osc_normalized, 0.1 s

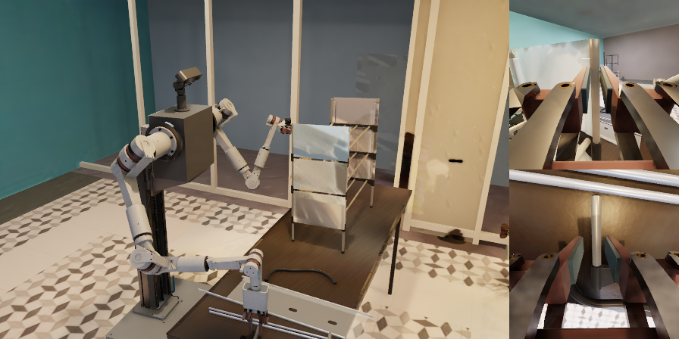R 502 -456 31, -3 6 -100, 99 11 -2, 26. L 420 268 569, 41 -90 14, -90 -42 -5, 13. Camera 944 -1679 1114, -32 88 -34, 94 34 0

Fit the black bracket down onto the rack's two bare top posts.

[-0.004, 0.000, -0.007, 0.000, 0.000, 0.000, 0.34, 0.000, 0.000, 0.000, 0.000, 0.000, 0.000, 1.00]
